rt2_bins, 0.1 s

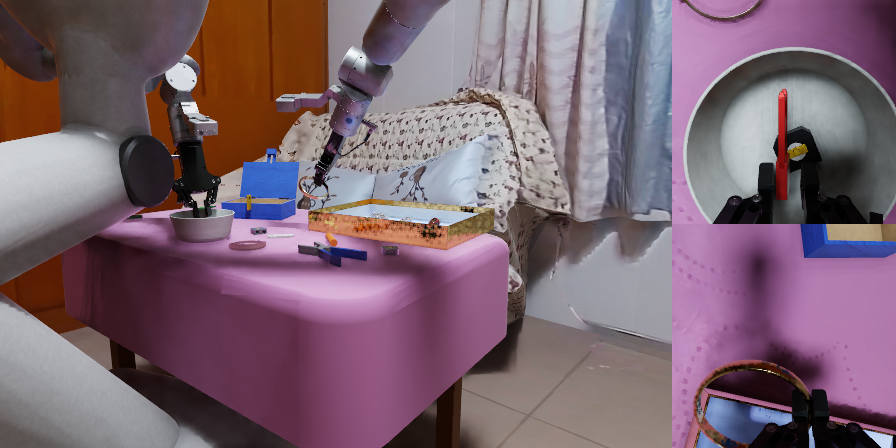R 384 -181 103, 35 52 -78, 92 -3 39, 3. L 209 -8 53, -16 -29 -94, -79 61 -5, 15. Camera -518 -566 180, 92 35 -17, 36 -93 -1

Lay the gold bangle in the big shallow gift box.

0 132 122 126 117 137 125 255 128 128 136 128 128 128 199
